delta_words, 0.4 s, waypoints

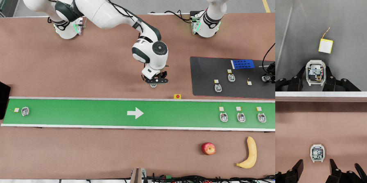R 91 977 428, 0 100 0, -100 0 -1, 58. L 864 1039 458, 0 100 0, 8 0 -100, 42. Camera 1055, -1 94 33, 100 2 0

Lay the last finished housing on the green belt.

R right 0 tipaway 0 open 1 L up 25 near 5 tipaway 0 close 41
